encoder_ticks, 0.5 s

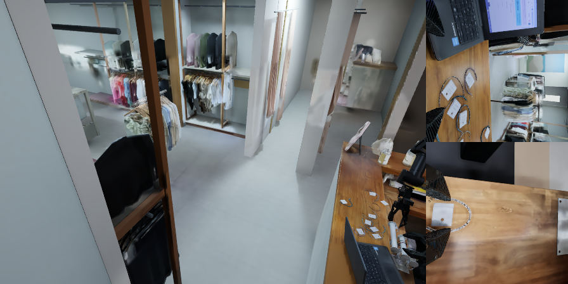R joints 131 -106 -70 -124 -18 19 13, 161 -176 17, 0 50 -87, 100 0 0, 42. L joints 73 7 8 -147 9 -5 -4, 266 234 265, 96 -11 -27, -11 -99 1, 95. Camera 736 1423 1361, 40 -76 -51, -88 -47 0
3537,840,1253,640,1843,2263,2193,42,2881,2127,2136,372,2147,1992,2001,95

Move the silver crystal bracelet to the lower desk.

3519,885,1245,577,1842,2288,2211,42,2881,2127,2136,372,2147,1992,2001,95
